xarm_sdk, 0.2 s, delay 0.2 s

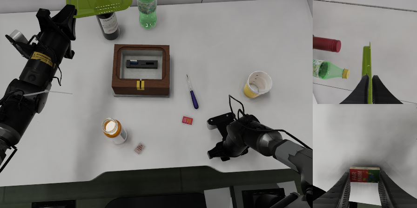R 160 -215 17, -17 -5 -98, 26 -96 0, 31. L 466 187 325, 95 -30 -13, 16 7 99, 3. Camera 97 7 862, 26 -1 -97, -4 -100 0
right.set_servo_cartesian([160.1, -214.6, 16.8, -179.9, 10.3, 15.3])
right.set_gripper_position(266)
left.set_servo_cartesian([465.9, 186.5, 324.7, 97.5, 6.5, 73.3])
left.set_gripper_position(30)

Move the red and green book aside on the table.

right.set_servo_cartesian([165.2, -216.3, 14.9, -180.1, 9.7, 16.2])
right.set_gripper_position(176)
left.set_servo_cartesian([465.8, 186.6, 324.8, 97.5, 6.5, 73.3])
left.set_gripper_position(0)
